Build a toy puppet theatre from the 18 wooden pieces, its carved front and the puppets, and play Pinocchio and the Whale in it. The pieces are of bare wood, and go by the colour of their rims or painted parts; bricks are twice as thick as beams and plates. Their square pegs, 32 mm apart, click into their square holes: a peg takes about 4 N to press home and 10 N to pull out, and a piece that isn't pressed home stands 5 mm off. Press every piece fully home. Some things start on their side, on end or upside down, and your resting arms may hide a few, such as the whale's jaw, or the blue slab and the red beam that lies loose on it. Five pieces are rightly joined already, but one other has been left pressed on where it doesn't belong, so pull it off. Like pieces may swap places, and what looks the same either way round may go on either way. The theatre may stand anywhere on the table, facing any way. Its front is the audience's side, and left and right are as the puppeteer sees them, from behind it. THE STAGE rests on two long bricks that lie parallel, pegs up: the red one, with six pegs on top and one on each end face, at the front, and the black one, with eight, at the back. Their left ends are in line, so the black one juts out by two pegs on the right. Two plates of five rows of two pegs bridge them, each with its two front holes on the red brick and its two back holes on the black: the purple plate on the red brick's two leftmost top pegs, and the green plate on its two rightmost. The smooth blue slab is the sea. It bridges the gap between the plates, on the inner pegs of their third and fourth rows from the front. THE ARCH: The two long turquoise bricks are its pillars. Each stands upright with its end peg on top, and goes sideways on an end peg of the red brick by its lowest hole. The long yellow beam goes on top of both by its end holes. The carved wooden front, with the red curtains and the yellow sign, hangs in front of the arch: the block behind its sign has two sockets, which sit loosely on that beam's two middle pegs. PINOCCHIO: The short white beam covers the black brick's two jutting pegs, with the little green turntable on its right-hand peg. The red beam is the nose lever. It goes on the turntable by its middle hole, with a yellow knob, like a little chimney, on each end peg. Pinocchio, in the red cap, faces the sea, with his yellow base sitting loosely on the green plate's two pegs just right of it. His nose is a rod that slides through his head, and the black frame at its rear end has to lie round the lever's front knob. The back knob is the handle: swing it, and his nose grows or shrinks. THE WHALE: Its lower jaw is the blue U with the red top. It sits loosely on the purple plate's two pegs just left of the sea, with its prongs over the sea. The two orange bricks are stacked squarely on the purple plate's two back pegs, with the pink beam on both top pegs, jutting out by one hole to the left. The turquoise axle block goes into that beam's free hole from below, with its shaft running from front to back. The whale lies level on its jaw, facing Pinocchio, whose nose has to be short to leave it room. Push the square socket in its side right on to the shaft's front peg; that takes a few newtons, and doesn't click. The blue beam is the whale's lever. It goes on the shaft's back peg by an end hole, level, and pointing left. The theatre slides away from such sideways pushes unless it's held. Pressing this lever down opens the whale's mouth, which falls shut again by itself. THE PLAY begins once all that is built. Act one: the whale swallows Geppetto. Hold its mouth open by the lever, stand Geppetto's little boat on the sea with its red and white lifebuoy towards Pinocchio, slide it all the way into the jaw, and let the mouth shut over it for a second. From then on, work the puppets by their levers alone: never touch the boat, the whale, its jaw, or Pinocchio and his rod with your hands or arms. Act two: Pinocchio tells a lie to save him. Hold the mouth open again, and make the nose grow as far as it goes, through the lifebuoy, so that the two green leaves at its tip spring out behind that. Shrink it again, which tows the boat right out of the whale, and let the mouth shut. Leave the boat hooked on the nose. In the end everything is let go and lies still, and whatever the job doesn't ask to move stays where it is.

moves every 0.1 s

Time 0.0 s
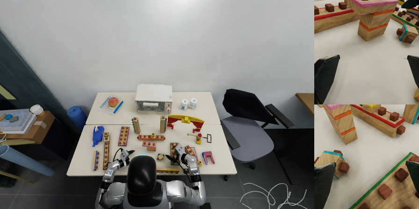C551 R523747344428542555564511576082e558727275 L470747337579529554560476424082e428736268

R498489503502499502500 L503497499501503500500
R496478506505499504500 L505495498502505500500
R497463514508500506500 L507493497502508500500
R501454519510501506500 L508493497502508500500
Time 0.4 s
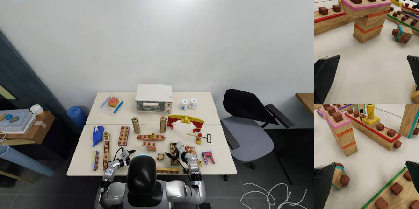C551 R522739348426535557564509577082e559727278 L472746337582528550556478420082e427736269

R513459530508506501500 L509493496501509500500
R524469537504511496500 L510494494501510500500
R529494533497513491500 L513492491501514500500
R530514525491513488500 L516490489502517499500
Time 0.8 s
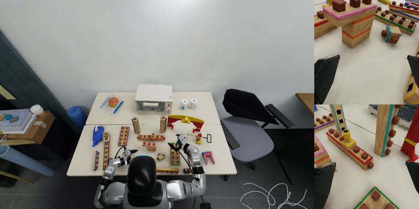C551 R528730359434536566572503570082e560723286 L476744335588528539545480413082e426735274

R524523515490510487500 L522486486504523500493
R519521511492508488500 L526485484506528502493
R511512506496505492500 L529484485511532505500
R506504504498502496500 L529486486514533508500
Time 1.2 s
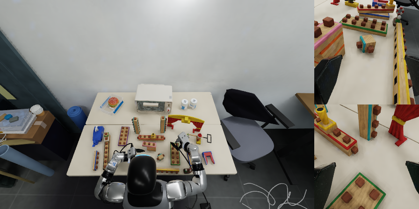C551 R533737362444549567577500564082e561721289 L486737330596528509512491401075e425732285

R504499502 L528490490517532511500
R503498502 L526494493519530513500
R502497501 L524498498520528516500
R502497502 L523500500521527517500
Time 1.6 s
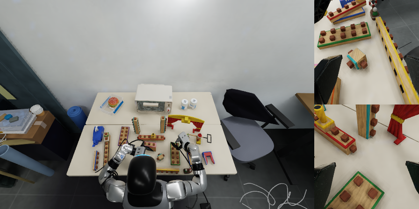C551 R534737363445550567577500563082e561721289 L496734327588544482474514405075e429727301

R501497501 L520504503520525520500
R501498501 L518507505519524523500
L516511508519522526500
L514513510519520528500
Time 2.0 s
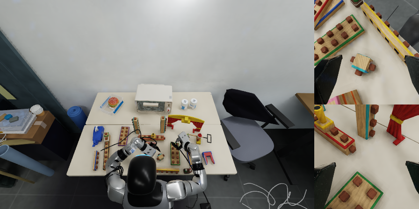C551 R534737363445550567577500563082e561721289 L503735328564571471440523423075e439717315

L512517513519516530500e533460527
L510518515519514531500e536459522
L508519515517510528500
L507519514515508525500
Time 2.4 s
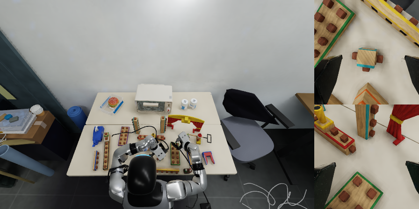C551 R534737363445550567577500563082e561721289 L508742330529593479420512441075e452705323

L504514516514505521500
L503510516513503518500e529477501
L502505514511501513500e521477500
L502502510507500509500
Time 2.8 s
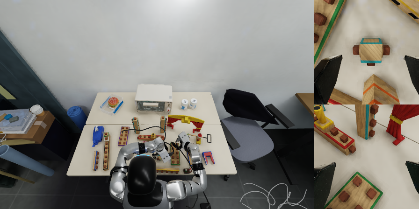C551 R534737363445550567577500563082e561721289 L508747334507599491415501448075e461699324

L502500506503499504500
L502497506
L502494506
L503493505
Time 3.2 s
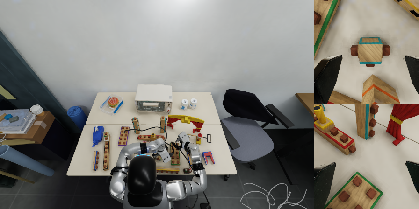C551 R534737363445550567577500563082e561721289 L508748334504600491415499448075e463699324

L503493505
L503493504
L503495503
L502496502
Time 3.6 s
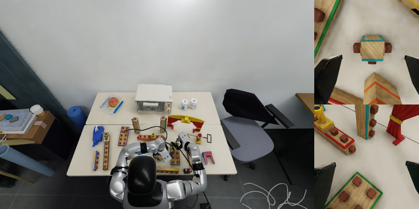C551 R534737363445550567577500563082e561721289 L509747335504600493415500447075e463698324

L501497501
L501499500
hold
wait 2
L499510500
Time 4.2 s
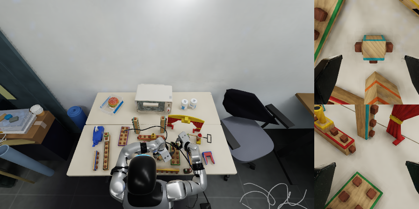C551 R534737363445550567577500563082e561721289 L509747335505600493415501447075e463698324

L498520500
L498525500
L498525500
L499520501
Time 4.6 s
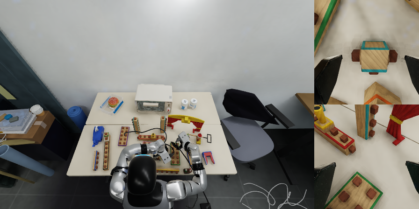C551 R534737363445550567577500563082e561721289 L509754335506599492415501447075e463702323

L499516501e504501499
L499511501e503498500
L498508499
L499506498499500501468
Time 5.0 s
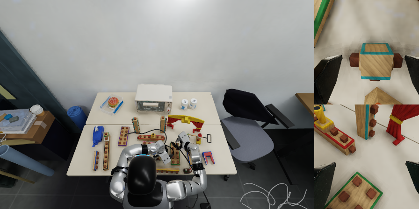C551 R534736363445550567577500563082e561721289 L509757335506600493415501447069e464702323

L499504498499500501468
L498503498499500501482
L498503498499501501487
L498503498499501501487
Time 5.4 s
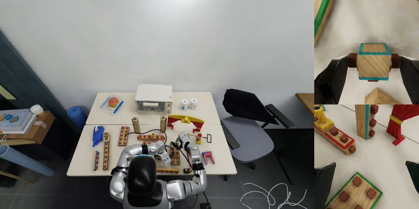C551 R534736363445550567577500563082e561721289 L509757335506600493415501447057e464702323

L498503499499500501487
L498494498
L498485498
L500480500503503498490
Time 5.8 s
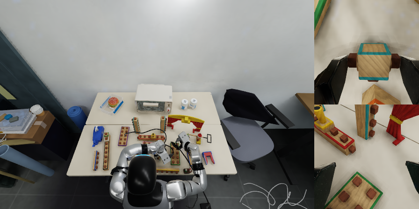C551 R534736363445550567577500563082e561721289 L508755335504600493416500446057e463701323

L503479501505507495490
L505481501511514489490
L508481502516519485490
L510478503523524481490
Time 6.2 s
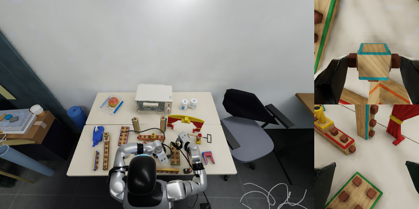C551 R534736363445550567577500563082e561721289 L508749336516599504410516460057e456697324

L512475502525526479490
L512472502528526477490
L512472501528526477490
L510472498529525478490
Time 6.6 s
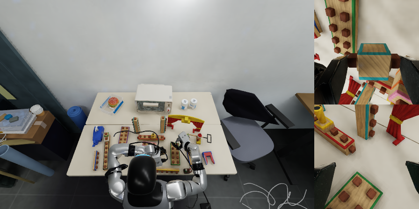C551 R534736363445550567577500563082e561721289 L511741338544586526411546496057e445695323

L507473496529525478490
L504473495529525478490
L500474496530524479490
L494476496531523479490
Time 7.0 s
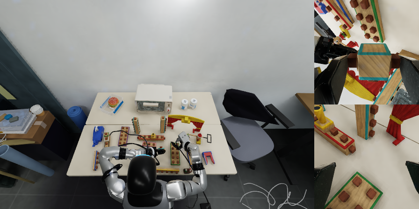C551 R534736363445550567577500563082e561721289 L510733339570561537429561535057e432696318

L488477496532523480490
L480479498533522481490
L474481500534521482490
L466486503536520485490
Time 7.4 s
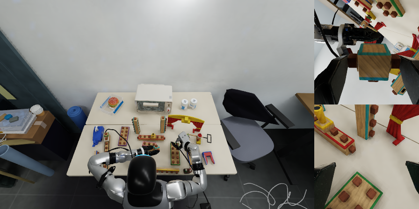C551 R534736363445550567577500563082e561721289 L502726340589529535455554571057e421698308

L460489507538519488490
L458495507538519493490
L458500506537519497490
L465506507531517501490
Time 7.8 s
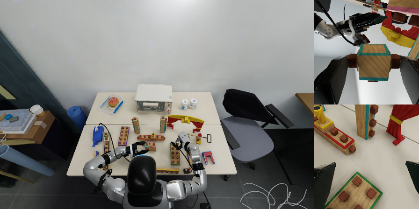C551 R534736363445550567577500563082e561721289 L487725343597509523476522595057e417701303

L470510508526516504490
L482508509518513504490
L488505512512509503490
L493501509506504502490
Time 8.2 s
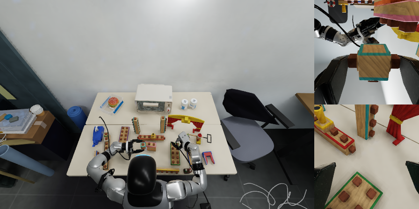C551 R534736363445550567577500563082e561721289 L482728346599509509491503600057e419704305

L496499505504501501490
L498496502
L499496501
L499497501
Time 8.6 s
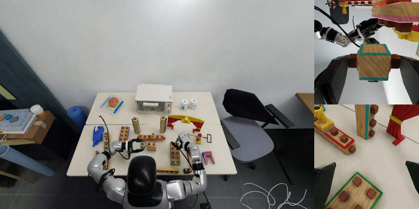C551 R534736363445550567577500563082e561721289 L481728346599510508492502600057e419704306

L499497501
L499497501
hold
hold
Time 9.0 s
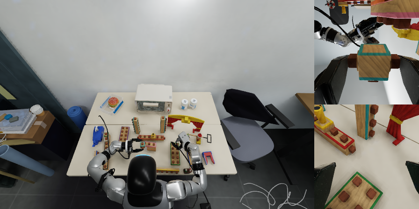C551 R534736363445550567577500563082e561720290 L481728346599509509491501600057e419704306

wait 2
R492491500501496500500
R485482499502492501500
R469475495501485501467
R456474491499479503467
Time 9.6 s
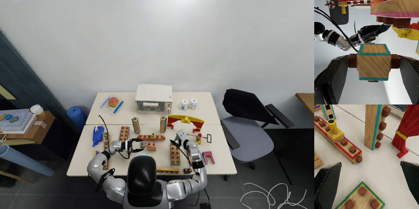C551 R528729363438547563570497572061e561718294 L481728346599509509491500600057e419704306

R442479486495473500480
R433486482492469496500
R432503479491468490500
R436518478491469486500
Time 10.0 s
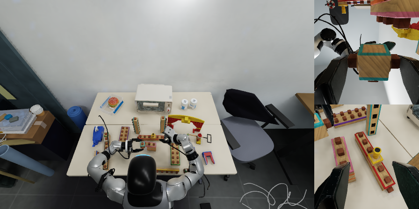C551 R504722357422553534538497592049e557712306 L481728346599509509491500600057e419704306

R449532482491476484500
R462536487494482483500
R475533492495489486500
R482527495497492490500
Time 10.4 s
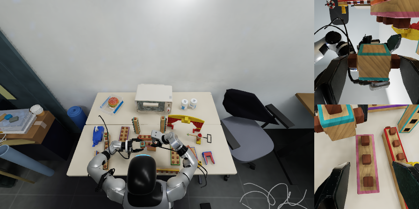C551 R491732353427567513517499599049e550710314 L481728346599509509491500600057e419704306

R490516498499496494500
R495507499500498497500
R498501500
R497499500
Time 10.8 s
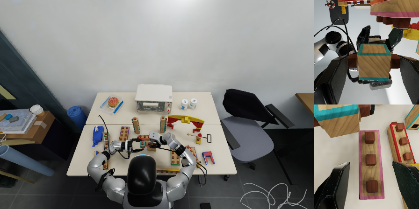C551 R490735352430570511514499599049e548710315 L481728346599509509491500600057e419704306

R497499500
R498499500
hold
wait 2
R495508501
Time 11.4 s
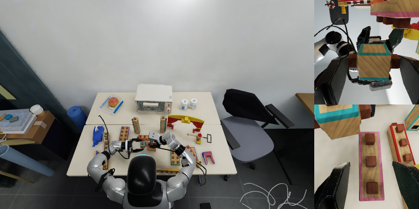C551 R489735352430570511514499599049e548710315 L481728346599509509491500600057e419704306

R491516502
R490520503
R492521503
R494517502
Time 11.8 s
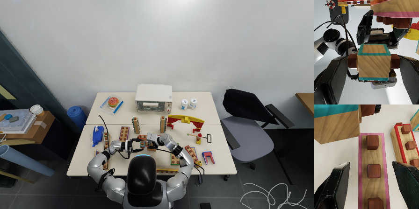C551 R485741352430570510514499599049e545713315 L481728346599509509491500600057e419704306

R495513501
R498509501
R498507500
R499505500499500500468
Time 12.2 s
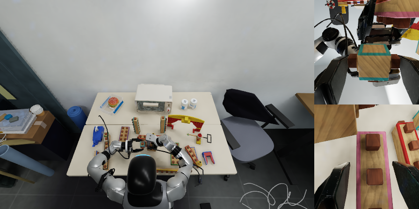C551 R484743353430570511514499599043e544715315 L481728346599509509491500600057e419704306

R500503499499500500468
R501502499499500500481
R500502499500500500487
R500501499500500500487
R500501499500500500487
R508497498
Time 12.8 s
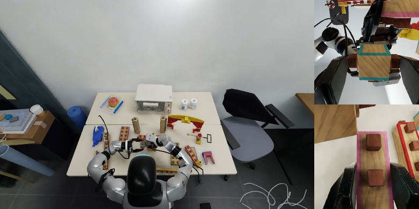C551 R484744353430570511514498599031e544714315 L481728346599509509491500600057e419704306

R515492497
R520488497500500497490
R519484497500498495490
R522475497502497487490
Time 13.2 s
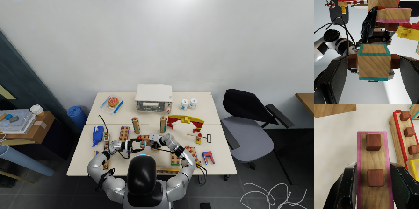C551 R492740352434575511513497599031e548710315 L481728346599509509491500600057e419704306

R527467497503496480490
R518454493501495486490
R508446490498496495490
R489456487495493508490
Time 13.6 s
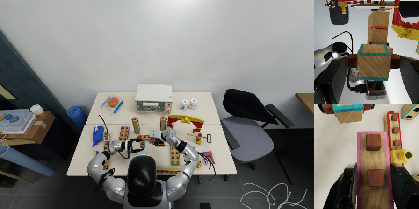C551 R497724351444583509505493600031e549698318 L481728346599509509491500600057e419704306

R476469485492490516490
R471489489494489517490
R473499493498489515490
R477503497501493509490
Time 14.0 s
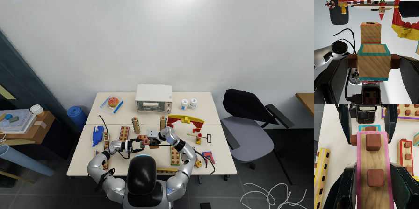C551 R488721346431573495493500600031e546700319 L481728346599509509491500600057e419704306

R479500500502497505490
R487498502
R495497502
R500497502
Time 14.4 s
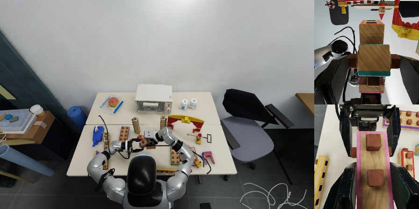C551 R483722346429571494491499600031e544702320 L481728346599510509491500600057e419704306

R499497501
R499497501
R499497501
R499497501
R500498501
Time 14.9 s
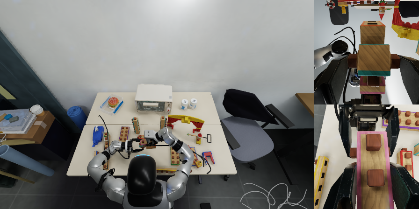C551 R483721346429571495492499600031e544701320 L481728346599510509491500600057e419704306

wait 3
R500497500
R500495500
R501496500 L500500500500500504490
R501498500 L500501500499500507490
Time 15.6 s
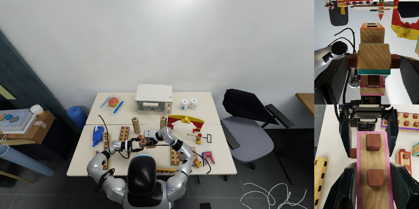C551 R483720346429570495492498600031e544701320 L480727347599512509491499600057e419703305

L501502499498500512490
L501505497497500515490
L501505497497500518490
L500507497496501520490
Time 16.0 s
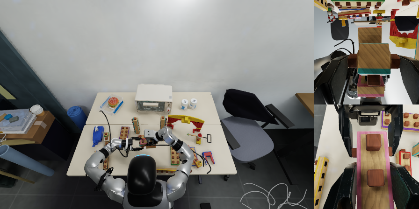C551 R483720346429570495492498600031e544701320 L480727347595529510491498600057e418697305

L500507497496500521490e503476502
L500507497496500521490e505476503
L499508496496499519490
L499509496495499517490
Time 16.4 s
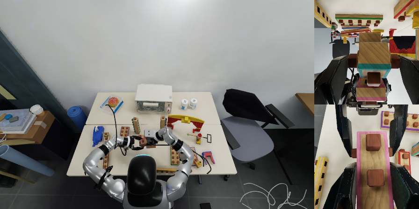C551 R483720346429570496492498600031e544701320 L480727347586551509491498600057e420689306

L499508497496500515490
L499507498497500514490
L498506499498500510490
L499505498498500508490
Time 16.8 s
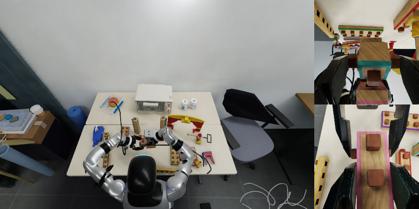C551 R483720346429570495492498600031e544701320 L480728347578562507491500600057e421685307

L499505498498500505490e505490502
L500503499499500503490e504491502
L500503499
L500505499
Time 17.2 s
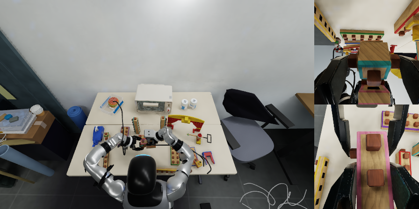C551 R483720346429570495492498600031e544701320 L480729346575565507492499600057e422683307

L501502499
hold
hold
hold
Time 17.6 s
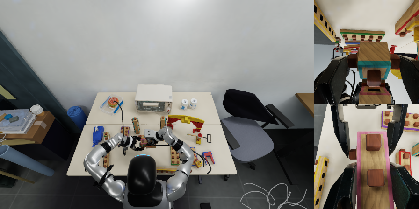C551 R483720346429570495492498600031e544701320 L480729346576565506491501600057e422683307

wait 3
R499500500
R499500500
R498501499
R498502499
R498502499
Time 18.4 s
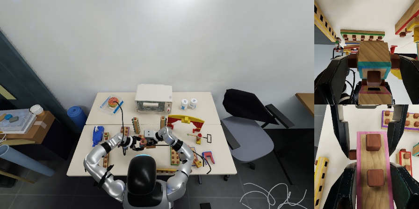C551 R483720346429570495492499600031e544701320 L480729346576565506491501600057e422683307

R497502499
R497501499
R497500499
R497499499
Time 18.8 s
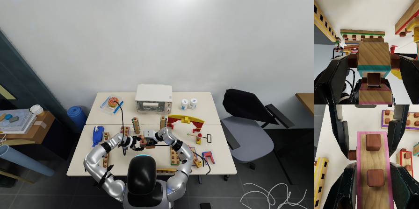C551 R483721346429571496493499600031e543701320 L480729346576565506491501600057e422683307

R496499499
R497499499
R498499499
R499498500
